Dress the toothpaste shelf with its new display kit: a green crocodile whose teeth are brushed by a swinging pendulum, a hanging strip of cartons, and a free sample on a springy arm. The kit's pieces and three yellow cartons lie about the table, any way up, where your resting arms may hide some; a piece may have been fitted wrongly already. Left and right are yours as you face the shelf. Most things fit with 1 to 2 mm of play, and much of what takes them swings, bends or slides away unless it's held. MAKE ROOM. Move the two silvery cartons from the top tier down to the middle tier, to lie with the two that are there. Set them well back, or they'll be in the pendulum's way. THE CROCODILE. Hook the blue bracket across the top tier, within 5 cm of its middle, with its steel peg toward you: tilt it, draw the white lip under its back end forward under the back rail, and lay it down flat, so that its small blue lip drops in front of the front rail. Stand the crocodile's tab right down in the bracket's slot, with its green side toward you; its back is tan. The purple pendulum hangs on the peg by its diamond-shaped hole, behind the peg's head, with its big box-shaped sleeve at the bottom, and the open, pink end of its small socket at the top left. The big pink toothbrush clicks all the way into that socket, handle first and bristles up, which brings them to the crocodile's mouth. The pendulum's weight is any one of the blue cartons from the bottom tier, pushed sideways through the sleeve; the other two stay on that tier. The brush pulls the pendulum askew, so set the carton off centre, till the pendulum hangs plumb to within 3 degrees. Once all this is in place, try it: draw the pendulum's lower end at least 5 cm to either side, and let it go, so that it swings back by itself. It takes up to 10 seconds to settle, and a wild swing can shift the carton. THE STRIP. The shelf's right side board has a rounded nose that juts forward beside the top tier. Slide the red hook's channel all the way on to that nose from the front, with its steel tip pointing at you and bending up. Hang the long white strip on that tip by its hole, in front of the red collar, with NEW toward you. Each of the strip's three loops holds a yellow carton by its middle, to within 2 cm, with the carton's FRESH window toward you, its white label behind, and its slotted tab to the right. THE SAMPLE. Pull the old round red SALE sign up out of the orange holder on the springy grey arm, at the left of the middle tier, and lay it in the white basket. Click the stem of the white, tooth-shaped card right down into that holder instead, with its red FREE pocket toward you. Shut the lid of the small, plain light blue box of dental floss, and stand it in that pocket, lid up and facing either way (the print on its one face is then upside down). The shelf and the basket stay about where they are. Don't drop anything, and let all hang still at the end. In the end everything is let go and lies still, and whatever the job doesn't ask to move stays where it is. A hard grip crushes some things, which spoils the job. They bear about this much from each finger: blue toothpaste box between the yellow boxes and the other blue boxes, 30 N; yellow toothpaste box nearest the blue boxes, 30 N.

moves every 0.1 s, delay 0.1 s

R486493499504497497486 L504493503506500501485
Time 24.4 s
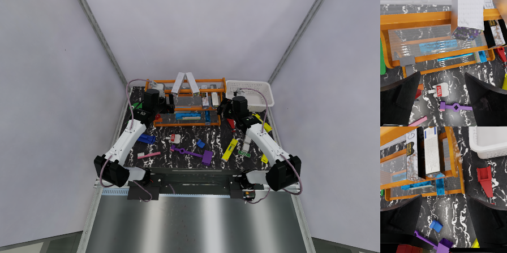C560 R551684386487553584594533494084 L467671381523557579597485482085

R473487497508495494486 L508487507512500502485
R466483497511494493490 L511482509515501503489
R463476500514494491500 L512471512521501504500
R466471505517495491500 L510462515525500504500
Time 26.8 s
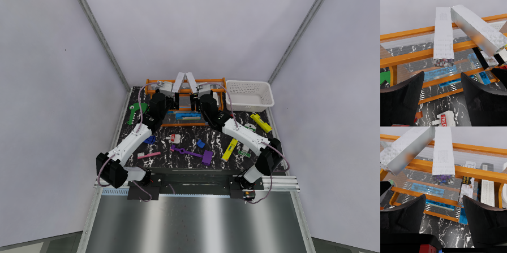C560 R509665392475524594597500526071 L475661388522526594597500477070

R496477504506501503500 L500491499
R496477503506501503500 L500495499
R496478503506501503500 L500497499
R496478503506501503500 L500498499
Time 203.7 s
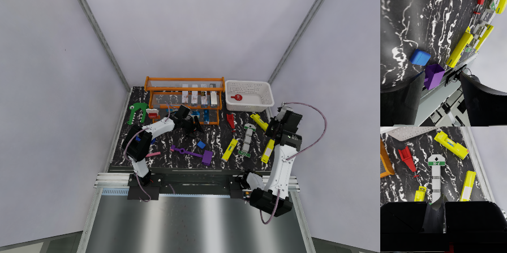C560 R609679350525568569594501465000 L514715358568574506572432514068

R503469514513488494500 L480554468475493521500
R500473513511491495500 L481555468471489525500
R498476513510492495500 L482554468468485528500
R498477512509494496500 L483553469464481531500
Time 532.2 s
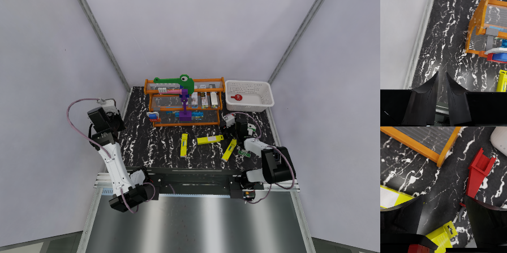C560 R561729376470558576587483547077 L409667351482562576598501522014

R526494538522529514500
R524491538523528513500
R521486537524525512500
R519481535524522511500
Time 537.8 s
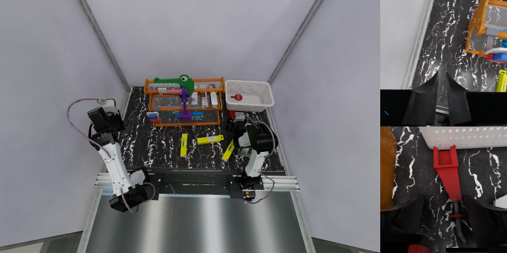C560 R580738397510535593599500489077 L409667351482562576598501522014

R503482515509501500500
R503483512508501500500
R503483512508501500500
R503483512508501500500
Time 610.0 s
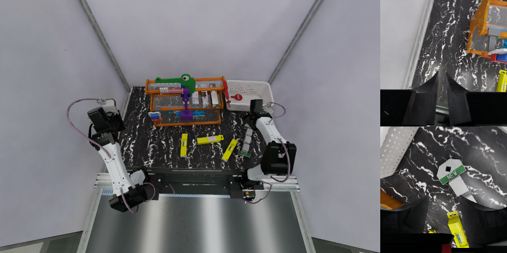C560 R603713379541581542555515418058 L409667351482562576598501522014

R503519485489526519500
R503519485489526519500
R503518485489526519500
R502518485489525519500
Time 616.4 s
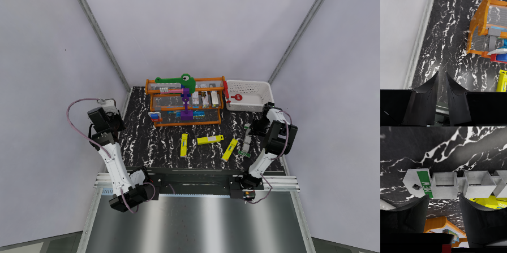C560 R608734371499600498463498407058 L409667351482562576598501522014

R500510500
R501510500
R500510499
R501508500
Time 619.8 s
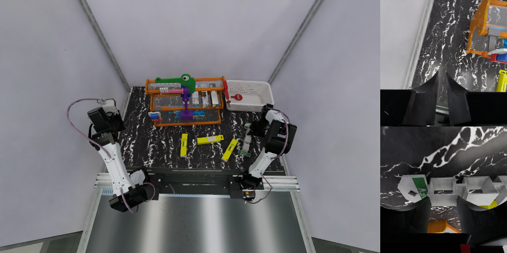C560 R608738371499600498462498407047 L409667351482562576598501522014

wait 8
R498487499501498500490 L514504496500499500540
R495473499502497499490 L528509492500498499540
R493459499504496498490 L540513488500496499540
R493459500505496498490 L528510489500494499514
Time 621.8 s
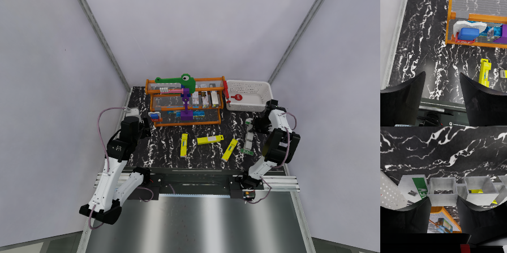C560 R605720370501599511470511405047 L439674344490560579599499512065

R485439509518489499490 L516514490503493500500
R484440509518489499490 L517514492503493500500
R482436508520488500490 L527517490504497501500
R484441508519489499490 L519515492503497501500
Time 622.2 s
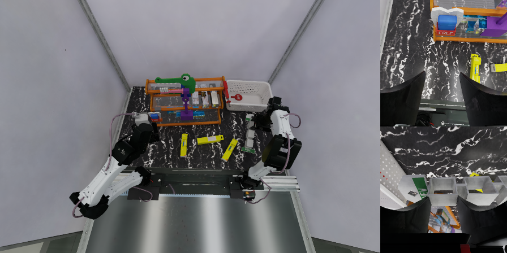C560 R602710371501598521477520405047 L449677340496558581600496507065

R484438507519489499490 L517515494504495501500
R483438507519489499490 L518514494504496501500
R482434507521488499490 L527515492505498501500
R483439506520489499490 L522514494504499502500
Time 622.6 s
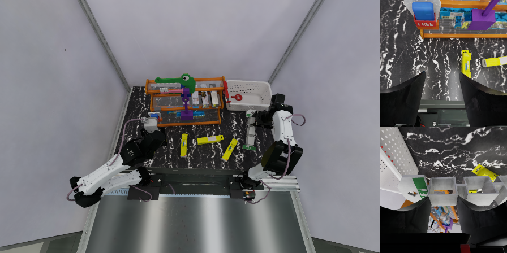C560 R600700373499595531483531406047 L460681336502556583600494501065

R482435505521488499490 L515512497505497502500
R481432505522487499490 L511509499505496501500
R480428505523486499490 L513506499506497500500
R478424504524486498490 L518505498506499500500
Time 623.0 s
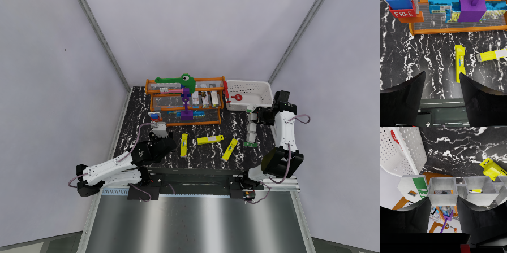C560 R597689374497591542489542410047 L468685334505556583600495497065

R477422502525486498490 L518506498506499500500
R477424501525486498490 L518508498506500501500
R477423500525485498490 L518508498506500500500
R477423499525485498490 L518508498506500501500
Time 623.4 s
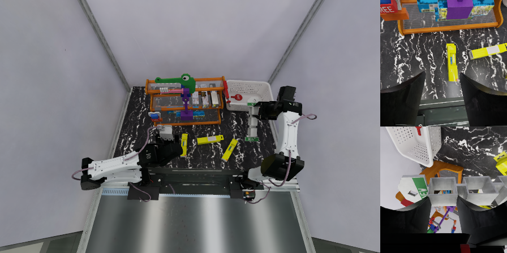C560 R594675377494584555496554416047 L476688332509555583600495492065

R476423499525485498490 L518505498507500500500
R476423498526485498490 L518506498507500500500
R475422496526485498490 L518506498507501500500
R475423495526485498490 L517506499506501501500
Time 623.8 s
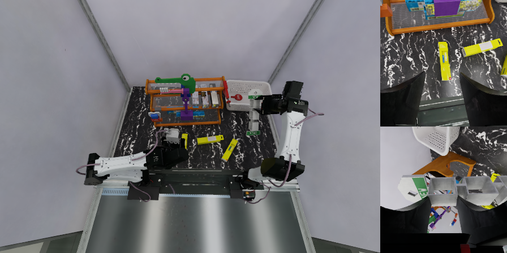C560 R591660379489575565503566425047 L484690329514553584599494487065

R475423495526485498490 L524508497507502501500
R475427495525485498490 L531510494507503501500
R475429495524485498490 L536512492508504501500
R478441495521486498490 L528509495507502500500
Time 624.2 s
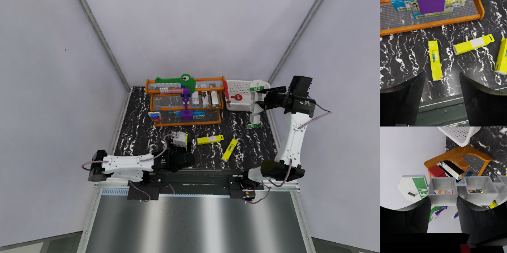C560 R587645379484563576510578438047 L493694326519551584598495481065

R481456495516489498490 L528507496508502499500
R484468494513491498490 L530506496509503499500
R487471495511493498490 L536508493509505500500
R488471495511493498490 L528506495508504501500
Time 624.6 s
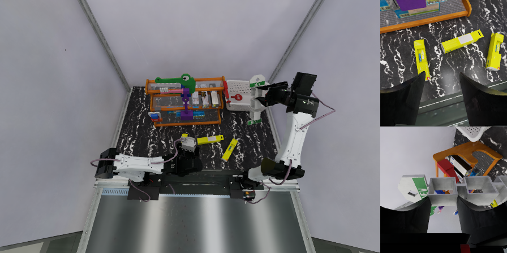C560 R585639380480558579512581443047 L504698323525548584597494475065

R488471495511493498490 L529505495508504501500
R488471494512494498490 L531503495509504500500
R488470494512494497490 L538505493510506501500
R489470494512494497490 L531502495509504501500
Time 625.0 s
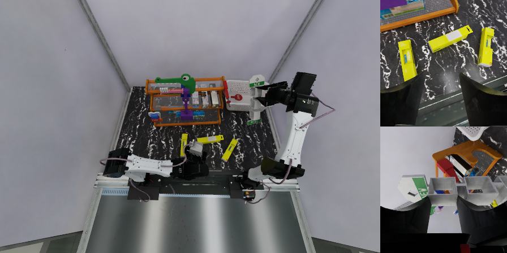C560 R585639380479559578512581443047 L513703320531546583594496467065

R489470493512494497490 L534498495509504499500
R489470493512494497490 L537494494509504497500
R489470494512494498490 L544497492509505496500
R489470494512494498490 L534498494508504497500
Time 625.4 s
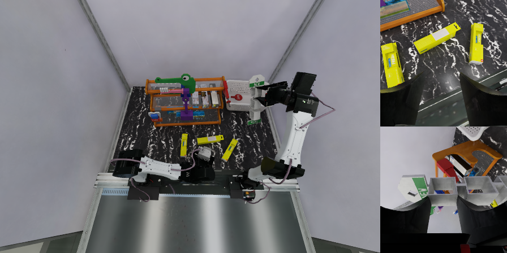C560 R585639380479559578513581443047 L524707317537543583592498460065

R489470494512494498490 L534498494507504498500
R489470494512495498490 L537497493507504497500
R489470494512495497490 L545499490508506497500
R490472494511495497490 L535500491507505498500
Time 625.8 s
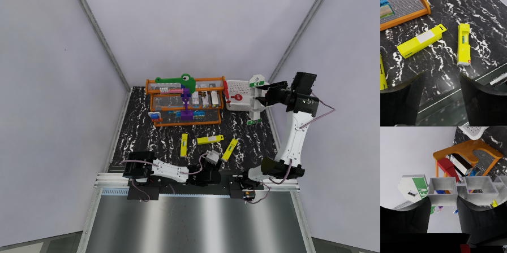C560 R584639380478558578513581443047 L535710315542539582589499455065

R491473494511496497490 L534503491506505497500
R492475494511496498490 L537501491505504495500
R492476495510496498490 L540501490504504494500
R492476495510496498490 L530511494504503496500
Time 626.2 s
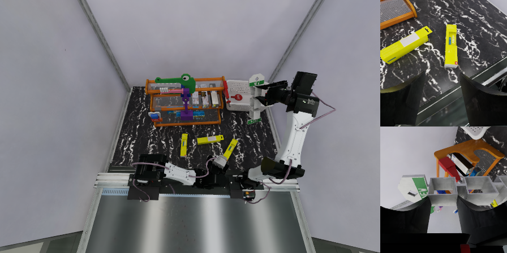C560 R584638380478557579513582444047 L545714312547534581587499450065

R493476495510496498490 L517517500503502498500
R493477495510496498490 L509520503
R493477495510496498490 L506521504502500500500
R493477495510497497490 L502521503
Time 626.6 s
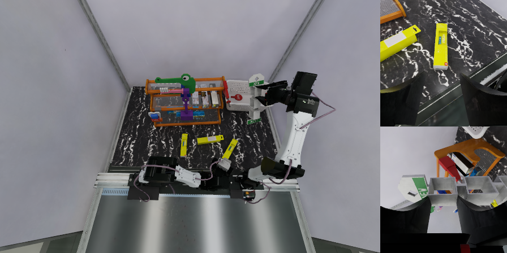C560 R583637380477557579513582444047 L551719311550531581585497448065

R494477495510497497490 L499516503
R494477495510497497490 L498514504
R494477495510497497490 L497513504
R494477495510497497490 L496516505501499503500
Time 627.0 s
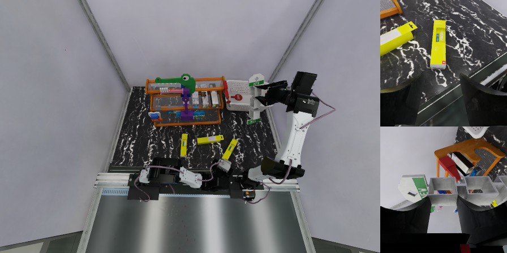C560 R583637380477557579514582445047 L552723311551530580585497447065

R494477495510497497490 L494518505501499505500
R494478495509497498490 L494518506501499505500
R494480495508497498490 L494517506501499504500
R495485496506498499490 L494516506501499504500
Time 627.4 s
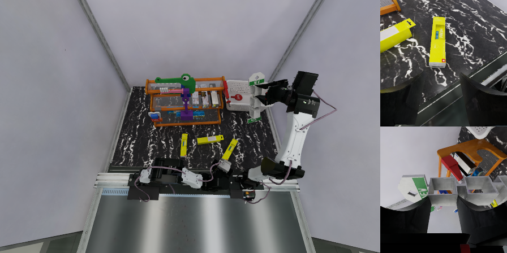C560 R583634379477554581516584448047 L552726311551531580585497447065

R497492498503499499490 L494513506501499504500
R498496500 L494510505501499504500
R499497500 L494508505501499503500
R499497500 L494508505501499503500
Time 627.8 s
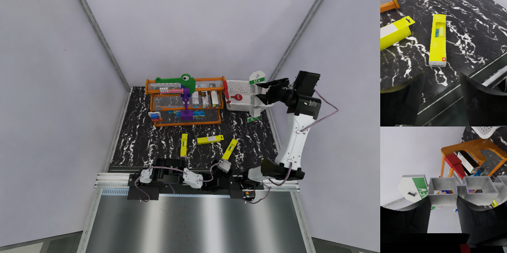C560 R582632379476552582517586451047 L552728311551531580585498447065

R499497500 L494508505501499503500
R499497500 L494508505501499504500
R500497500 L494508505501499504500
R500497500 L494508505501499504500
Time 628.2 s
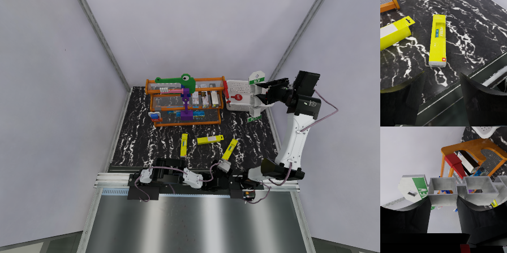C560 R582632379476552582517586451047 L552728311551531580585497447065

R500498500 L494507504501499503500
L495507503501499503500
L495507503501500503500
L496506503501500503500
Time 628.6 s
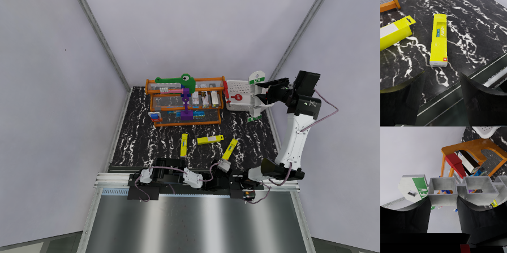C560 R582632379476552582517586451047 L552728311550531581585498447065

L496505503
L496505503
L496505503
L496505503
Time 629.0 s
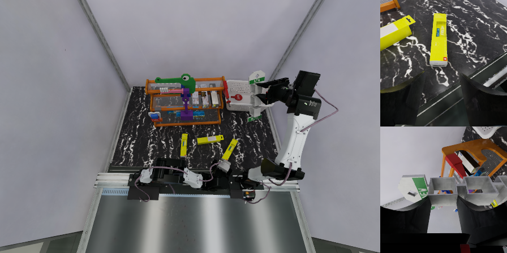C560 R582632379476551582517586452047 L552728311551531580585498447065

L496505503
L495505503
L496504503
L497504502
L497503502
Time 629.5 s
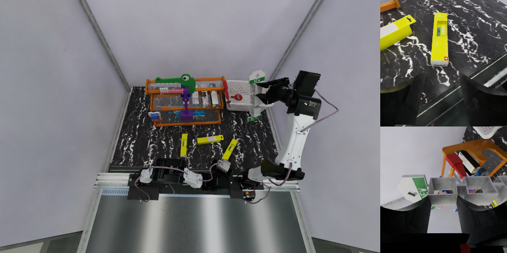C560 R582631379476551583517586452047 L552729312550531580585499447065

L498503502
L498503502
L497503502
L497503502
L498503502
L498503502
L498503502
L498503502
L498502502
L498502502
L498501501
L498501501
L498501501
L505506511
L512509521501502501500
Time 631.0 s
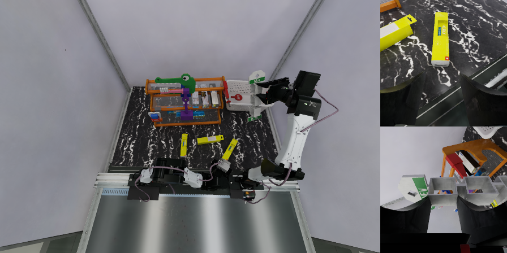C560 R582631379476551583517586452047 L551729312550532581585500447065

L512509521
L516505521
L519497516500502497500
L522493512500502495500
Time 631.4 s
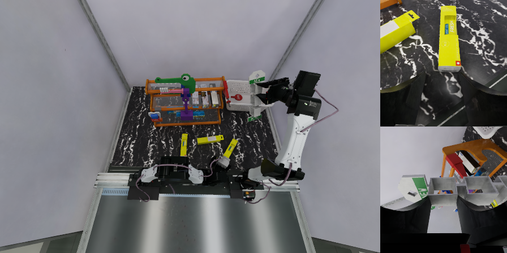C560 R582631379476551583517586452047 L552736320548534581585505448065

L519494513500501496500
L516495512500501496500
L515494509500501497500
L513494506500501497500
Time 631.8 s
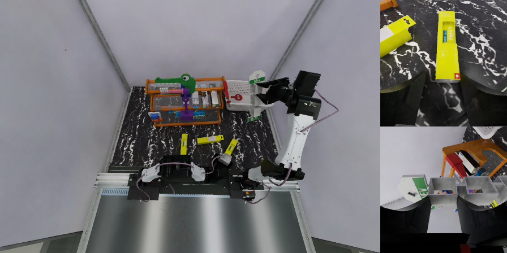C560 R582631379476551583517586452047 L555736324549533581585503447065

L512494505
L511495505
L511495507
L512496508
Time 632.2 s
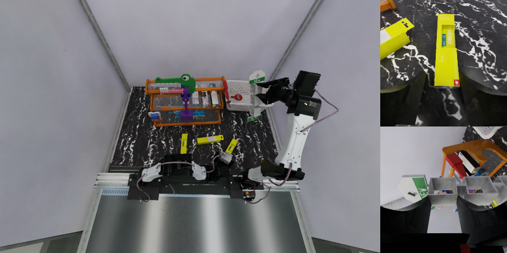C560 R582631379476551583517586452047 L557736326549533581585502447065

L510496507
L509496504
L507496501
L507496500
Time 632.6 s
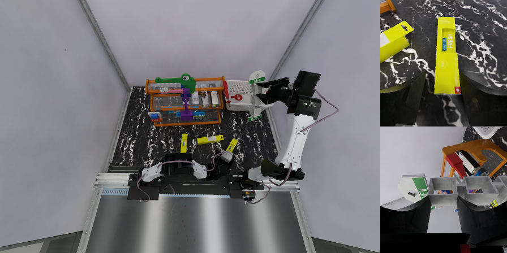C560 R582631379476551583517586452047 L558737328549532581585502447065

L507496500
L507496500
L507496500
L506496500
L505496500
L503497500
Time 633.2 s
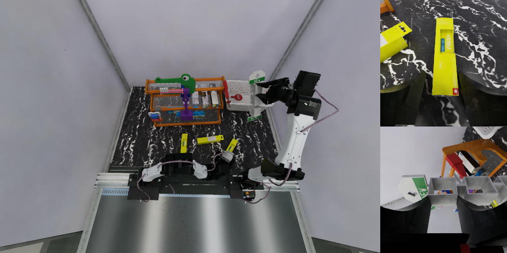C560 R582631379476551583517586452047 L559736328550532580585501447065

L502497500
L502497500
L502497500
L502497500
L502497500
L501498500
hold
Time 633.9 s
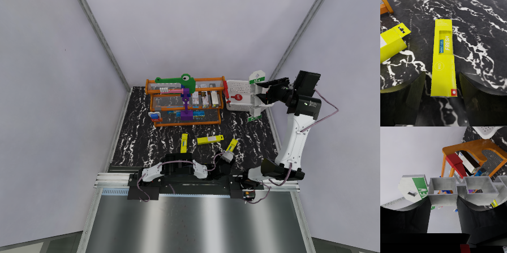C560 R582631379476551583517586452047 L559736328550532580585501447065

hold
L500499500500499500491
L500499500500499500491
L500499500500499500482
L499500500500499500482
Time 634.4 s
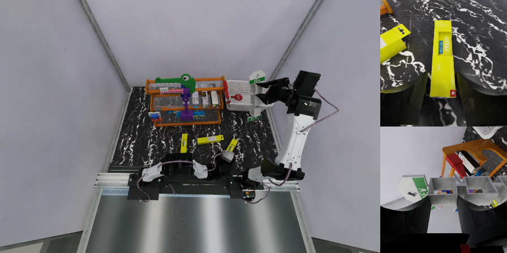C560 R582631379476551583517586452047 L560735328551532580585500447056

L498501500500499501482
L498501500500499501482
L498501500500499501482
L498501500500499500482
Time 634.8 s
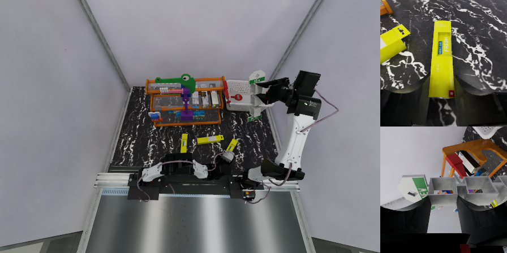C560 R582631379476551583517586452047 L560735328551532580585501447038

L498501500500499500491
L498501500500499500491
L498501500500499500491
hold
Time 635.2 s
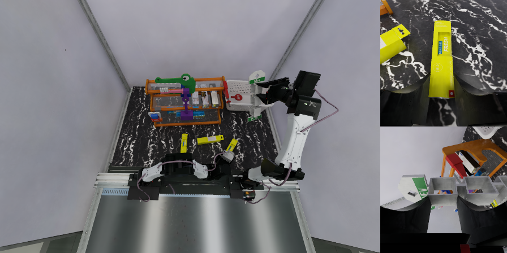C560 R582631379476551583517586452047 L560735328550532580585501447038

L498501500
hold
hold
hold
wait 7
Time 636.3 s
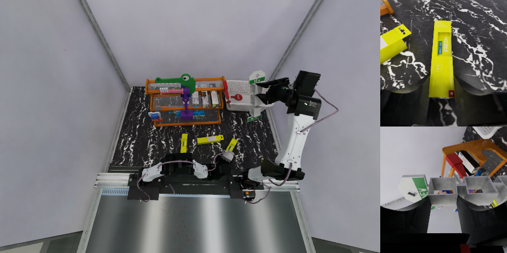C560 R582631379476551583517586452047 L560735328550531581585501447038

hold
hold
R499500500
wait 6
L498486500
R499499501 L496471500500500502490
L494459499
L493445500502502502490
L495433501504503499490
L499434502504504496490
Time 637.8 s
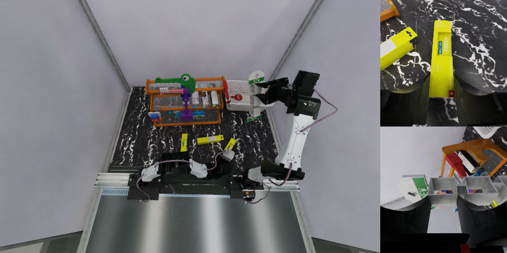C560 R581632379476551583518586452047 L557731328548535581585506447038

L497439504509508499490
L493445506513513503490
L489449508516517506490
L492444510518519505490
